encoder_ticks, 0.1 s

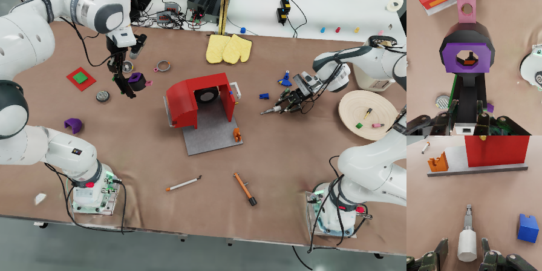R joints -29 39 32 -121 36 126 -138, 452 -321 20, -34 73 -59, 92 38 -6, 46. L joints -15 -20 -8 -130 5 96 74, 356 421 328, -19 23 -95, -97 8 22, 26. Camera -283 28 1110, 44 3 -90, 9 -100 1
1724,2496,2408,666,2462,3477,484,46,1875,1815,1962,564,2110,3135,2893,26

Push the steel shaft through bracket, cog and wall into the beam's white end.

1719,2500,2415,662,2472,3489,474,46,1880,1934,1992,662,2044,3170,2959,0
